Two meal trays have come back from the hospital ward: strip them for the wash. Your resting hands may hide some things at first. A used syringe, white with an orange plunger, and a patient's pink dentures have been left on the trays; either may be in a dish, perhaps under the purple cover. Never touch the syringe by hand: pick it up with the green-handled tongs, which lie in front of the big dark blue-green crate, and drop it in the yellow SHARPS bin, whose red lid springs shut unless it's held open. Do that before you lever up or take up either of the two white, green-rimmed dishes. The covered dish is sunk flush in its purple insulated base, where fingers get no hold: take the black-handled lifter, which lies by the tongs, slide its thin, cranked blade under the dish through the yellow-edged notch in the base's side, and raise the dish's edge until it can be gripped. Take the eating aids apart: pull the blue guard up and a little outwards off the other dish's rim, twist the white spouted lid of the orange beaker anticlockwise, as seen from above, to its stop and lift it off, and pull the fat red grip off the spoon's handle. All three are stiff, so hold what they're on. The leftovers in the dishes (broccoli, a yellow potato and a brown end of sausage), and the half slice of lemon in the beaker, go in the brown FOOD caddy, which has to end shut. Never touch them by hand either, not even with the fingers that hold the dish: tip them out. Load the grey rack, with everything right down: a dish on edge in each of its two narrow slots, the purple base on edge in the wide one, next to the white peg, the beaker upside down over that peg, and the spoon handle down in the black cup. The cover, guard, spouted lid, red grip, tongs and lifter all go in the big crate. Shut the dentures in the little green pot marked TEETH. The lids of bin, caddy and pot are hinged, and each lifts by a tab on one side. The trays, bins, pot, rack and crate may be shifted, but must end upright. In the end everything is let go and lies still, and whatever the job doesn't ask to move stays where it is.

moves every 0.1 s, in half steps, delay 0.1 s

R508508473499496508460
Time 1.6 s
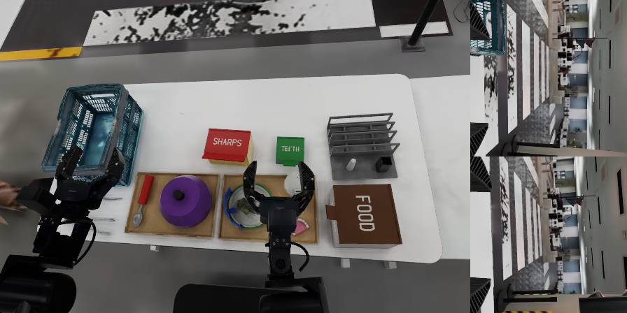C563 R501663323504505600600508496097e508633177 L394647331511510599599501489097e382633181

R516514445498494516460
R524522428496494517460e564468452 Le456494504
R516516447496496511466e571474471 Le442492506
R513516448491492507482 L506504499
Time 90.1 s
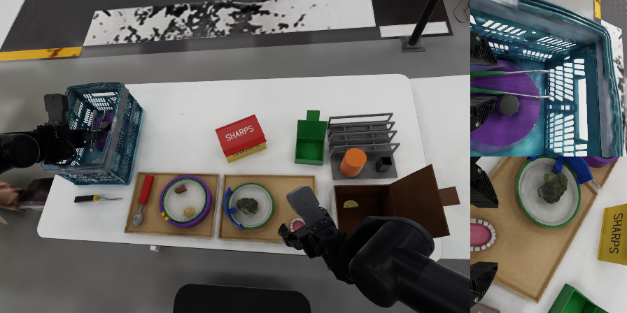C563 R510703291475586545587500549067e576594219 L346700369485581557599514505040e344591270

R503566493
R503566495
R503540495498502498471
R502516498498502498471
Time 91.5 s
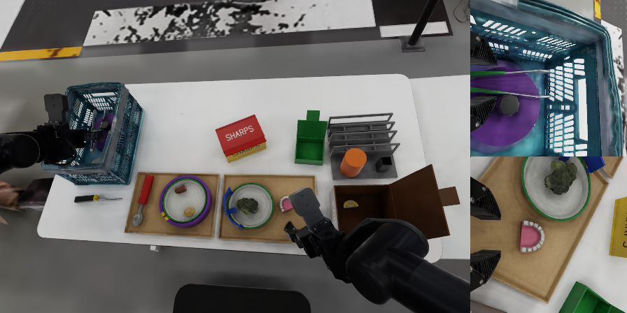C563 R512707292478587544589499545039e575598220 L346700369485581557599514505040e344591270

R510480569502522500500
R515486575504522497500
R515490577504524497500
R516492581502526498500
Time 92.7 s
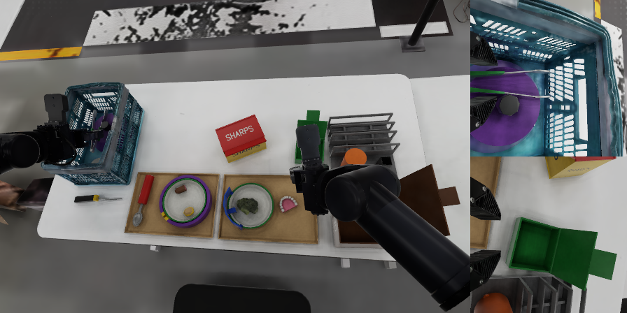C563 R522702330506586550600493501039e562613234 L346700369485581557599514505040e344591270

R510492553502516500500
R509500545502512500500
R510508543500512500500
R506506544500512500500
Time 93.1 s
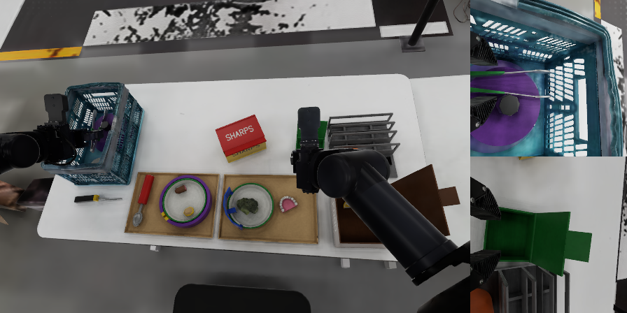C563 R524703340512586549599492490039e556617241 L346700369485581557599514505040e344591270

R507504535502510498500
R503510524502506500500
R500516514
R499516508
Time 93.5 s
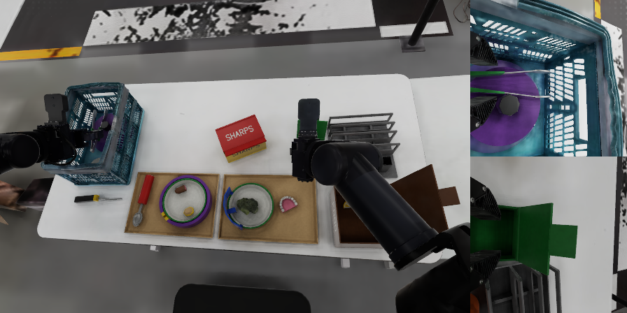C563 R525704344515586549599491486039e552618244 L346700369485581557599514505040e344591270

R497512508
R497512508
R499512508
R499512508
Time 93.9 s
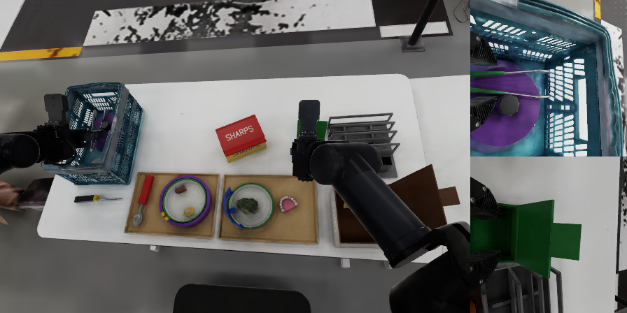C563 R526708346515586549599491485039e550619246 L346700369485581557599514505040e344591270

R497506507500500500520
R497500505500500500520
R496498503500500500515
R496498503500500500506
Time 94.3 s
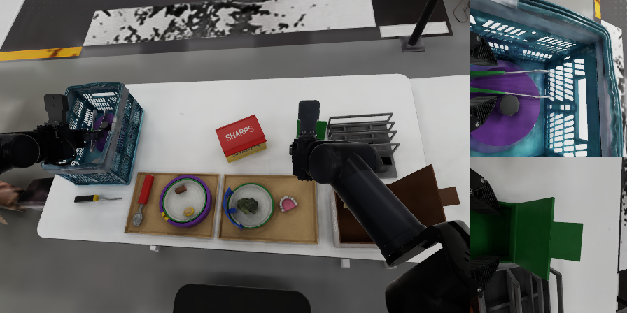C563 R526708346515586549598491485056e549619246 L346700369485581557599514505040e344591270

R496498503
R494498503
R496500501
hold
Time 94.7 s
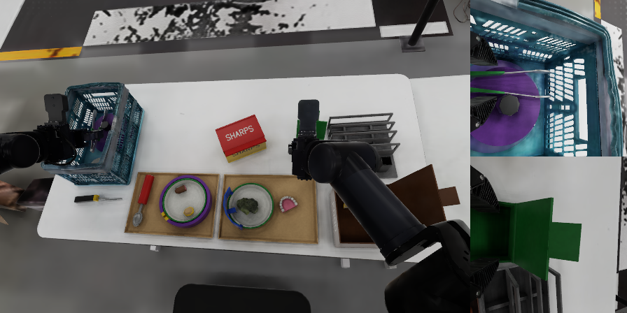C563 R526708347515586549598491485058e550619246 L346700369485581557599514505040e344591270

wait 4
R496464484
R492426471500498502500
R488432461505486503500
R481462450505478503500
R472496433501472504500
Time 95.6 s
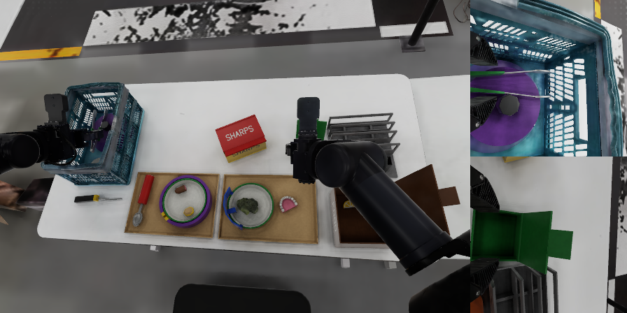C563 R522698339509586551600494493058e557615240 L346700369485581557599514505040e344591270

R466508434503470506500
R481510452503478504500
R478512449501478504500
R474510445503474504500
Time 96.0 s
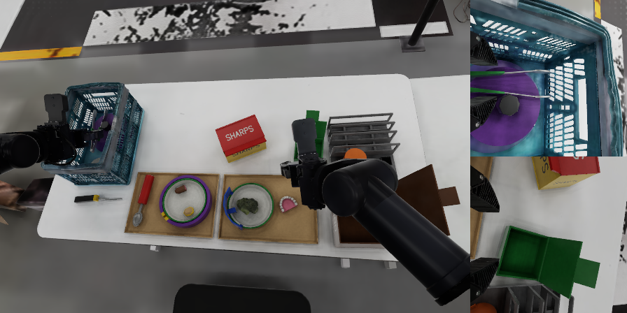C563 R516699329497585552600498509058e563612233 L346700369485581557599514505040e344591270

R479510451500480502500
R479510451501480504500
R477508455503476504500
R481512450502478502500
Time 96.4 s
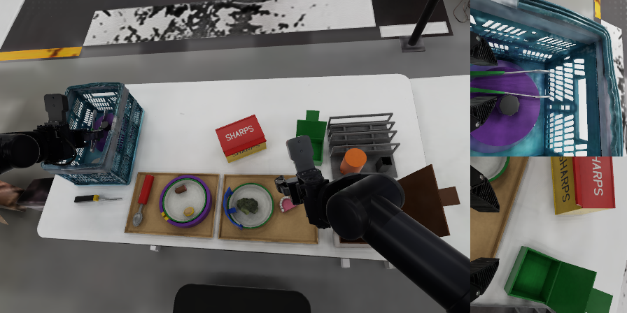C563 R511701320486584552597501525058e567609228 L346700369485581557599514505040e344591270

R488506471502488502500e507496481
R493506477500490502500
R491502479500490502500
R493502479502490502500
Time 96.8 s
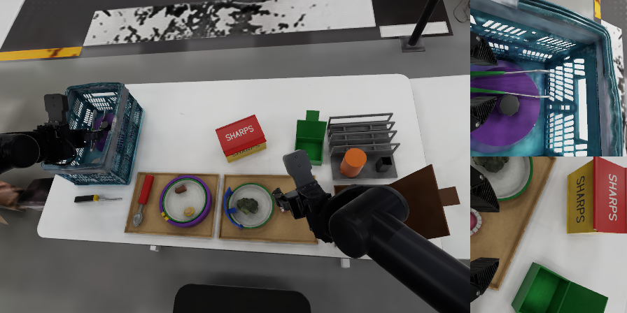C563 R507703313479584551594502535058e569608225 L346700369485581557599514505040e344591270

R493502481502492502500
R495504482500492500500
R494502487500492500500
R496502488502494500500
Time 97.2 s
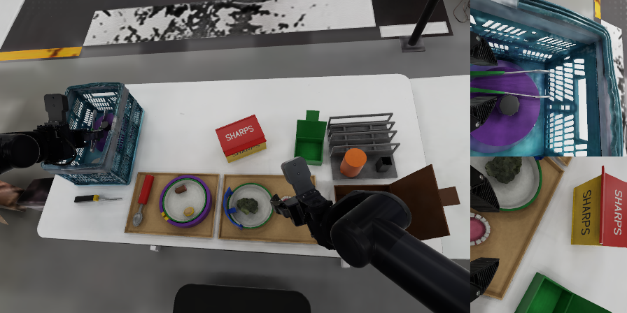C563 R505703309475583550591503540058e570606224 L346700369485581557599514505040e344591270

R496502488502494500500
R496502486
R501500494
hold
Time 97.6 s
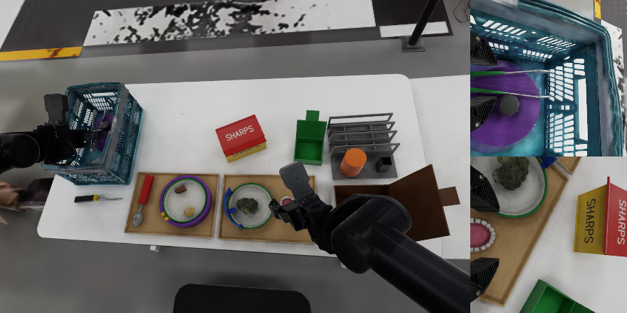C563 R504704307473583549590504543058e570606223 L346700369485581557599514505040e344591270

R504498501
R504498501
R504498501
R504498501
hold
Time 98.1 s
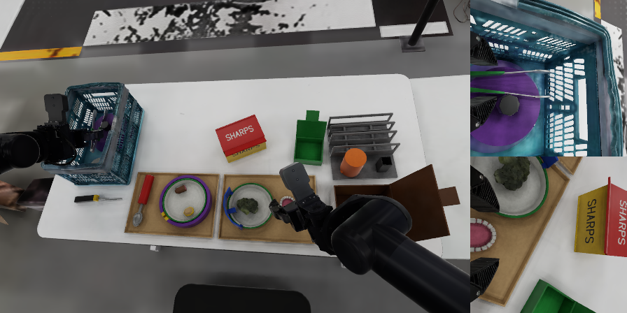C563 R504704307473583549590503544058e570606223 L346700369485581557599514505040e344591270

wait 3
R500520500
R500542500
R499558492498502502500
R501558492
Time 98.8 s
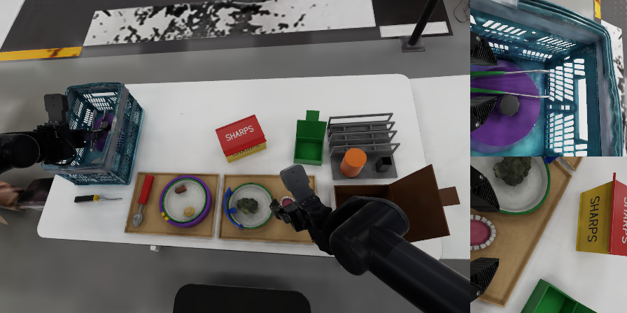C563 R505708308473582550590503543058e569608223 L346700369485581557599514505040e344591270

R501538492498502500480
R499516494498502500480
R500502500498502500484
R500502500498500500490
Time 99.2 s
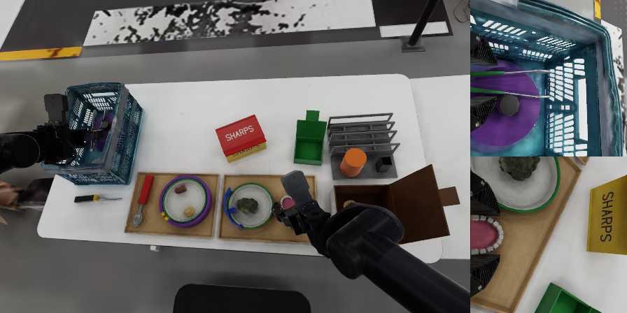C563 R505714307473582550591503542049e567611222 L346700369485581557599514505040e344591270

R500502500500500500490
R500502500500500500490
R505458503
R511412508
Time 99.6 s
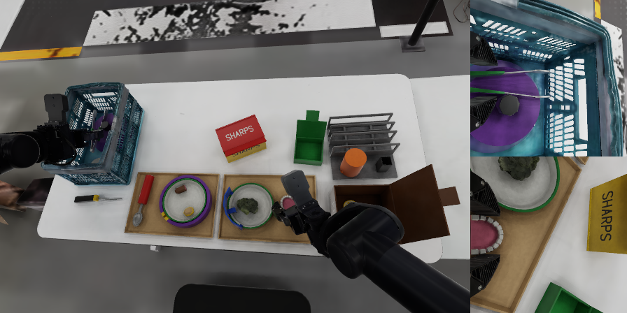C563 R505713306474583549591504542049e567610222 L346700369485581557599514505040e344591270

R511424519
R502468514
hold
hold
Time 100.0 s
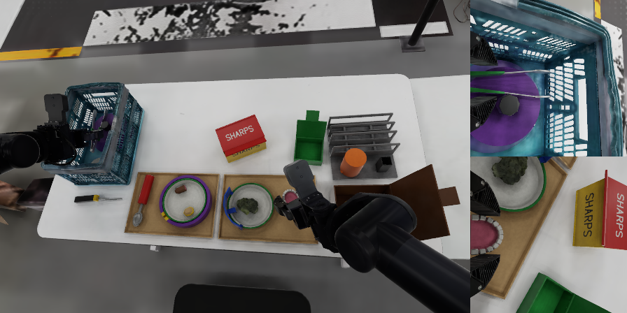C563 R507703308474583550591503542049e571605223 L346700369485581557599514505040e344591270

hold
R512496527500514498490
R526494555501526496490
R522492555504522497490
R526492555502524498490
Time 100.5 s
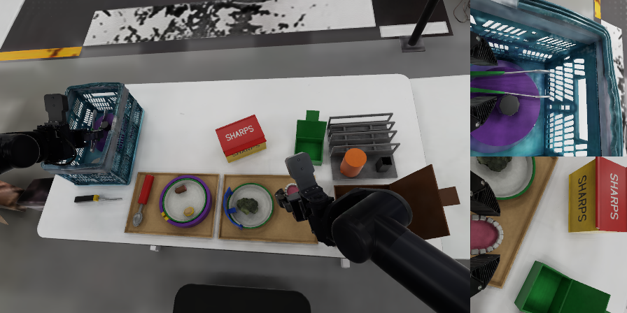C563 R510702315481583553595502531049e568608225 L346700369485581557599514505040e344591270

R531494560499530496490
R524492555502524498490
R524492555502522498490
R533494562501528496490
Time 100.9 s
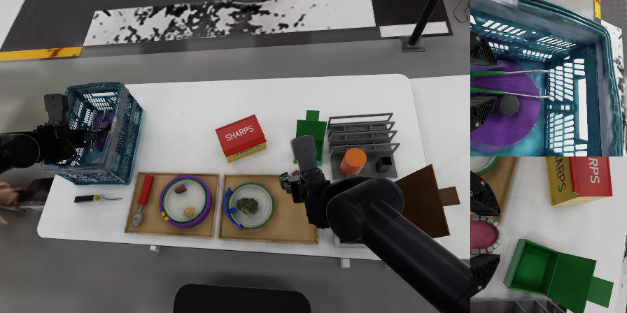C563 R515702325493583555599500513049e564613229 L346700369485581557599514505040e344591270

R524492555501524496490
R524494555501524496490
R529494558501526496490
R526494553502524498490
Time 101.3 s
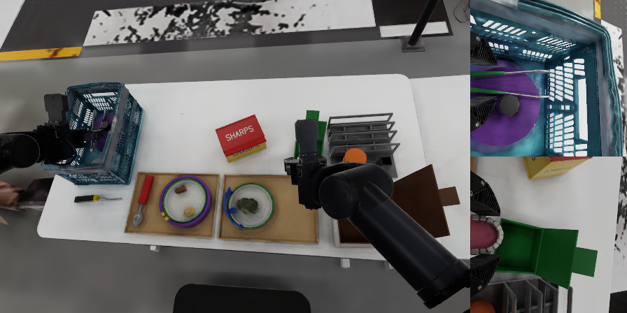C563 R520701335504583555600496497049e559616233 L346700369485581557599514505040e344591270

R520504541502518498490
R515512534502514498490
R515514530500512498490
R511508519500506500490
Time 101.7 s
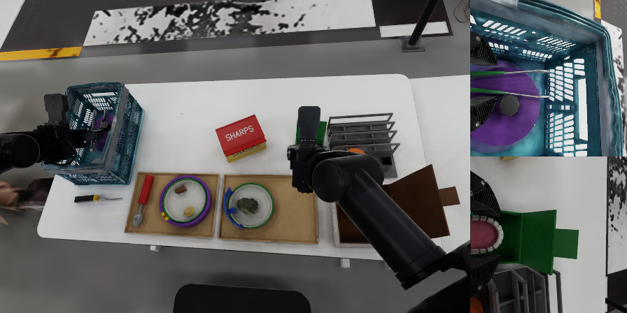C563 R523702343512583555599495485049e554620238 L346700369485581557599514505040e344591270

R506510511
R503516508e486510502
R503518506e484512502
R503516504
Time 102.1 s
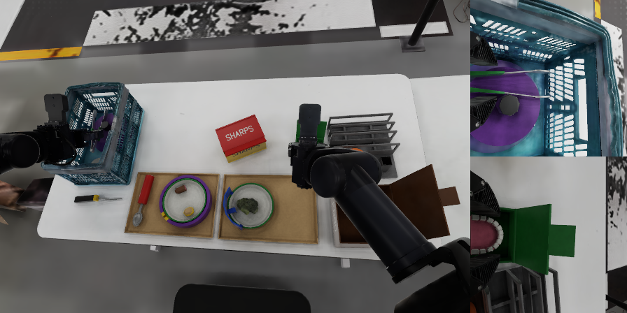C563 R524704345513582555599495484049e551621240 L346700369485581557599514505040e344591270

R505516503
R501516506
R501514506
R501506504500502500514
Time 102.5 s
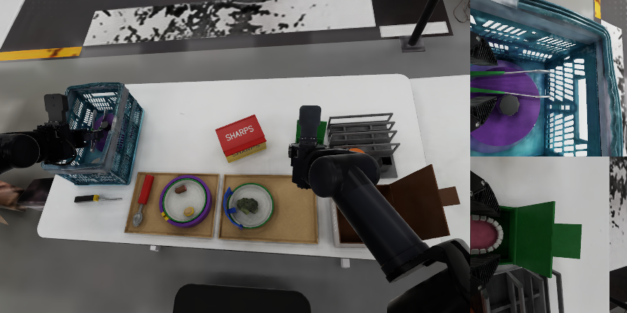C563 R524707346513582555599495484049e549622240 L346700369485581557599514505040e344591270

R502502502500502500509
R500500502500500500507
hold
hold
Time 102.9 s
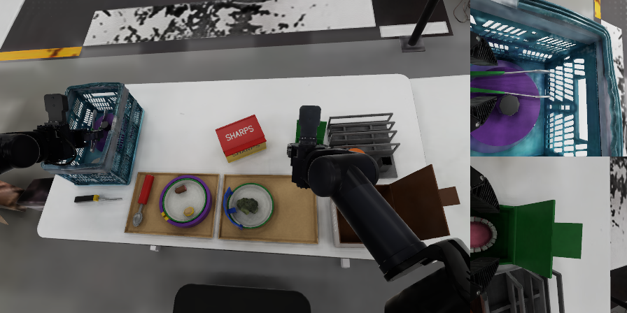C563 R524708346513582555598495483057e550622241 L346700369485581557599514505040e343590269

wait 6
R499456496 L500462500
R499414492 L500422500
R504388516500500502460 L503398508
R507392531498500502460 L509396509
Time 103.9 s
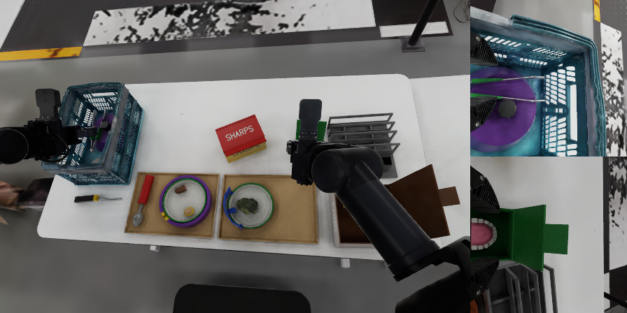C563 R524698345513584553599495484053e552620241 L345691368484581557599515505040e340585268

R512394555499502504460 L515404504500500498486
R514400565497502505470 L516408500500500498486
R519430572495502505482 L528432496499502496489
R517454576493502507493 L531450493497500496500
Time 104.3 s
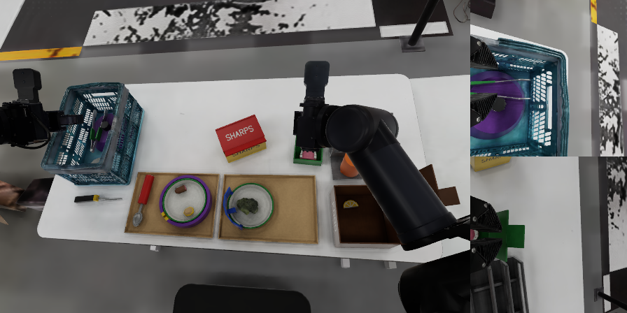C563 R526678356510586550599498484000e552613251 L347672368485581556599514506028e334576264

R516472568493502505500 L533466489495500497500
R512506555 L548474485495500495500
R510542539 L561484477493498493500
R505544518 L554490482493500495500
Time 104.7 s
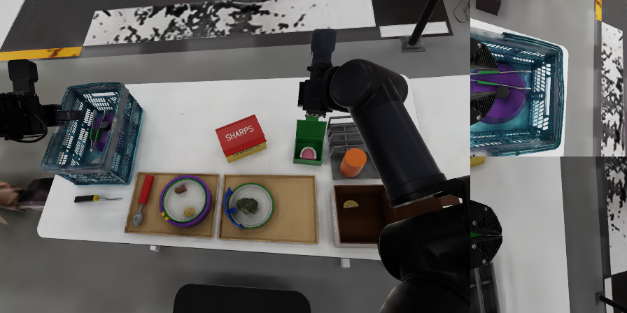C563 R528680367508588547599500483000e547608261 L355667364487584552599511507028e333573264

R502530500 L556494482493502495500
R501524490 L563500477493500493500
R500526484 L565502476493500493500
R497512466 L565504476493500493500
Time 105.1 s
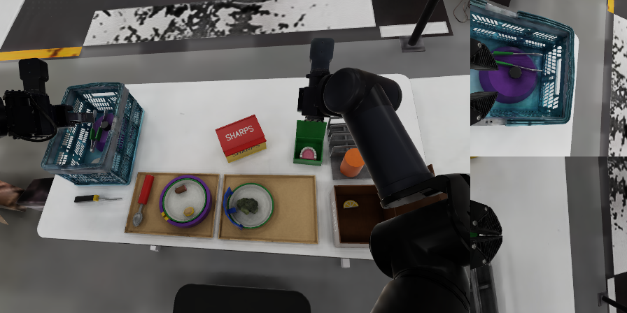C563 R528684367508588547599500483000e545609262 L365667360490587548599508507028e334573265

R493500451 L569506472491498493500
R495498452e520528455 L565506472491500493500
R493504451e516528455 L563506473493500495500
R490508447 L564506468493498495500
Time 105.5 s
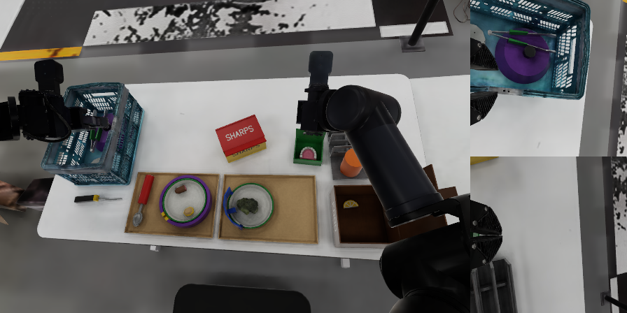C563 R526685358508588547599500483000e549613255 L376668355493590543600504509028e336574267

R493510451 L564508470493500493500
R493516453 L562508469493498495500
R495520450 L563508464493496495500
R493522454 L564510466493498495500
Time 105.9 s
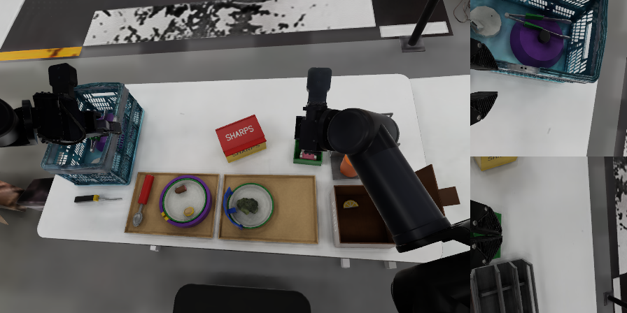C563 R525688349508588547599500483000e552617247 L387669349495592538599501511028e338575269

R496528460 L558510465495498497500
R496536462 L561512461495496497500
R497536464 L559512461493498495500
R497544480 L559514461495496497500
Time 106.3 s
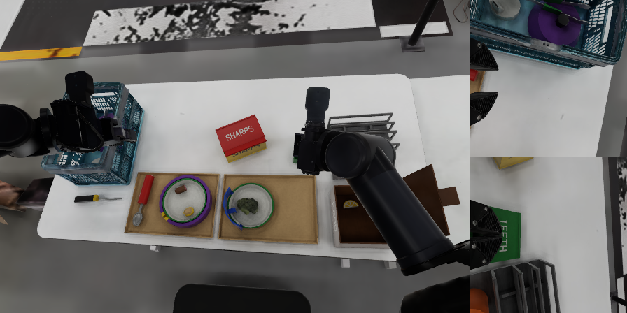C563 R524694341508588547599500483000e553619240 L398671342496594535599499514028e341577271

R499550494 L559514459495494497500
R501550496 L560516455495498497500
R501534496 L555514460495496497500
R502520500 L558518457495496497500
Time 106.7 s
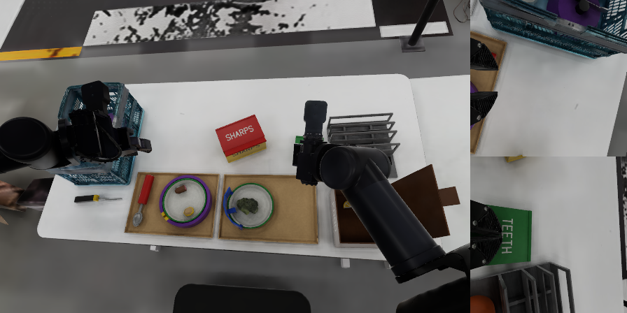C563 R523702340508588547599500483000e552621239 L408674335496595532598498519028e344580273

R500512502 L555516460496498499500
R501510504 L554518458496498499500
R501510504 L558520455496496499500
R503510504 L554520458
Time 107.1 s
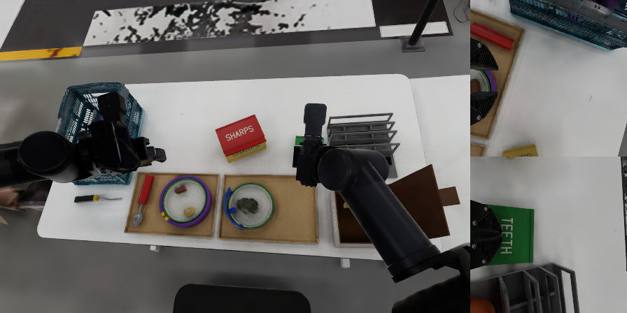C563 R523705340508588547599500483000e551621239 L420677326496595529597497523028e349585276

R500476498498500502500 L553520460496498499500
R499446490 L551522460
R500426498 L554524456494500499500
R485454478495498507518 L554524456494500499500e545514520
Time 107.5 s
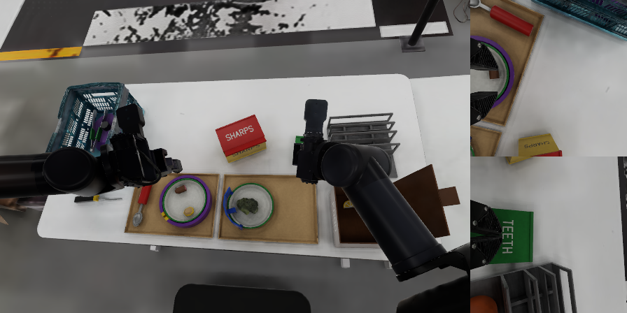C563 R523699339507589546599501483000e552621239 L429681320496596528597497524028e355589279

R469482454488494512518 L556526455494498501500e552514523
R475494451487494510516e503506481 L549522462
R473502451488496512506e501508480 L543522465496498501500
R464510445486496514500 L542524468
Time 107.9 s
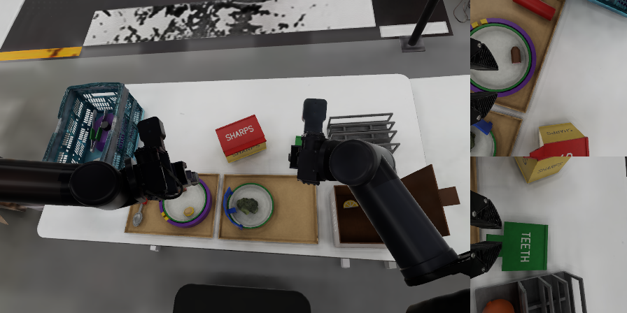C563 R516695330497593538599508486017e554620236 L440685312495597524597498526028e365592282

R463516439486494514500 L547524465496498501500e550510513
R478510459491496509500 L533518475e539498515
R477512457489498510500 L529514480498500500500
R468512446486496512500 L535518477496498501500
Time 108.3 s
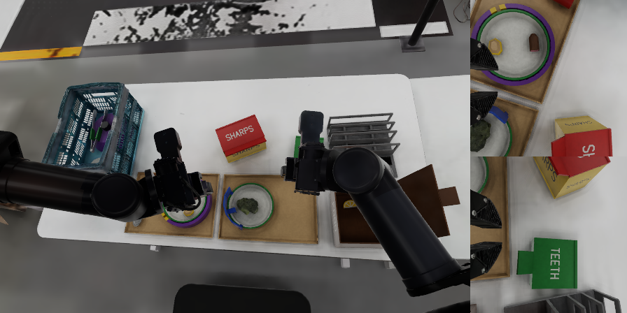C563 R510698321489595530598515488017e555621233 L447688307495597522596498527028e373595284

R465516440484494513500 L543522465
R477512457489496510500 L533518477
R483510464491498507500 L528514482e535502505
R483510464491498507500 L522514483498498502500e533498505
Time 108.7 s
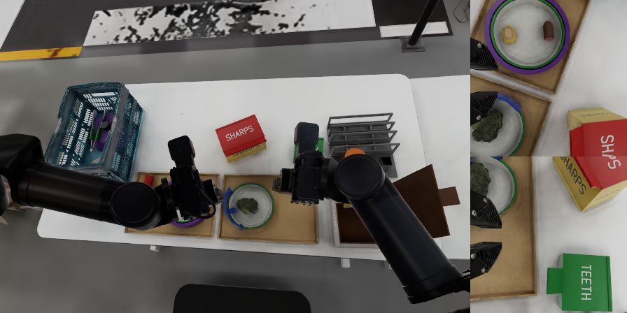C563 R504700311480596521597522490017e555621231 L454692302495598520596499528028e379598284

R483508468493496507500 L522510485
R486508474493496505500 L517510489498500500500
R489506479495498505500 L514510488
R492504485 L513508490
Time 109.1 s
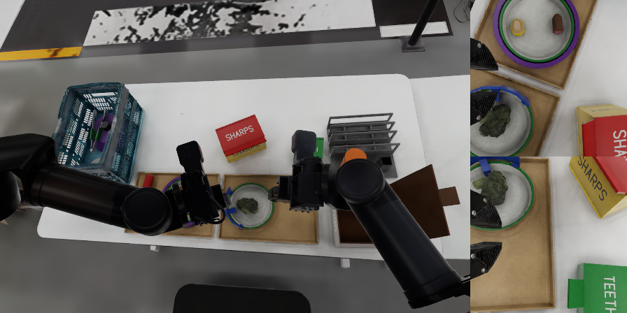C563 R500702306475596516596526491017e555622230 L458693299495598519596500528028e384598285

R492504485496500503500 L513506490
R494502487496500503500 L509506493
R494504487496498503500 L509506493
R494504485496498503500 L509506493498498500500
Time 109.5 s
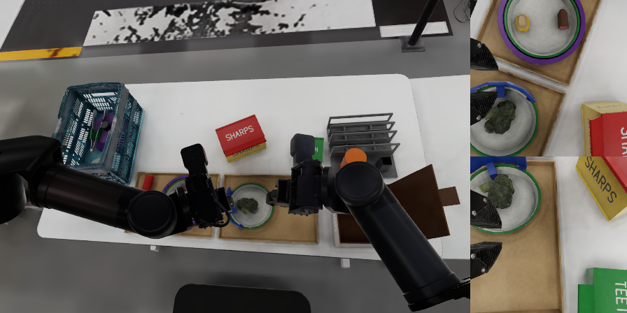C563 R499702303473595514595528490017e555622229 L460694298495598519596499528028e386599284

R495502491 L507506493
R499502496 L504502497e510494503
Le509492505
hold
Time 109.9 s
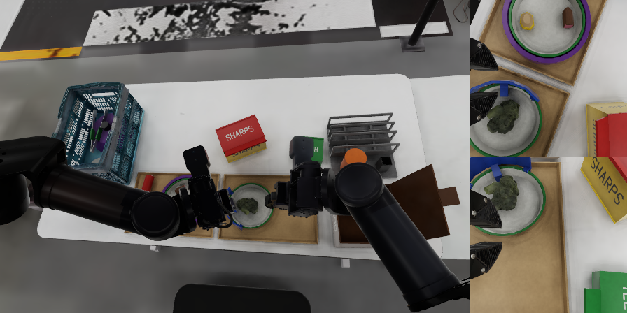C563 R498703302472595512595529491017e555622229 L461695297495598518596500529028e388600284

hold
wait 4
R496514501 L500512502
R492528501 L501524504
R486534502 L496532503
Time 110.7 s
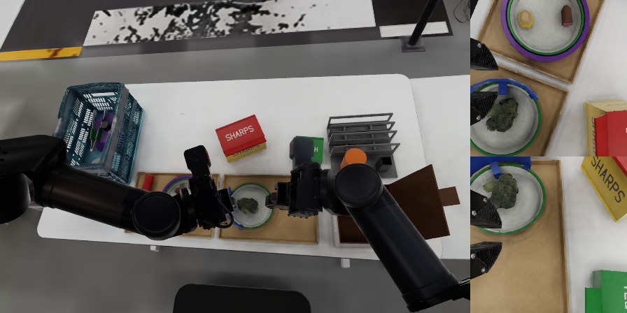C563 R498705302473595512595529491017e554623229 L462696297495598518596499528028e388599285

R486534504 L496532503
R486534504 L497532505
R488534504 L497532505
R492520503500500502483 L497532505
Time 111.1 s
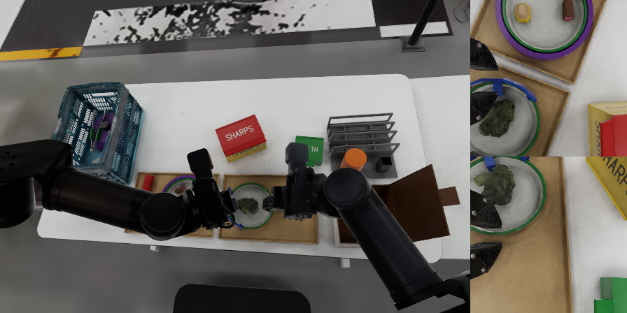C563 R495712302472595512595529491017e551625230 L462702298495598518596499528027e390602283

R496506503500500502483 L497532505
R500500502500500500489 L496520503500500502473e498520488
L496510501500500502473e497516490
L500504498498500500481
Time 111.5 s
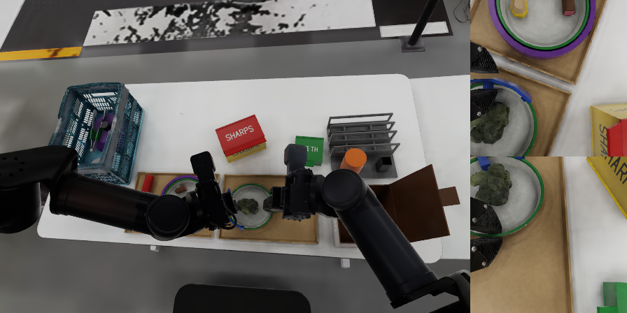C563 R494713302471595512595530491005e550625231 L461707298494598519596500528012e391605282

hold
hold
hold
L496490501
